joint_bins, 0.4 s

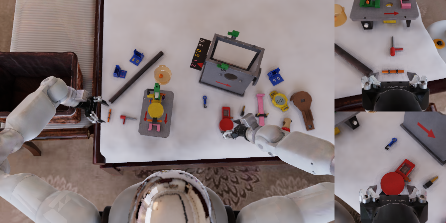R joints 21 19 -104 106 76 -13 6, 389 -278 8, 37 31 -87, 59 -81 -3, 78. L joints 2 -32 60 -71 -23 -9 58, 448 271 10, -5 -50 -86, -99 12 -1, 76. Camera 51 11 1278, 31 -1 -95, 0 -100 1

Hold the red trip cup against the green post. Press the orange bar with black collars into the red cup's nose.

123 136 129 122 131 132 130 199 131 124 129 130 129 128 124 193
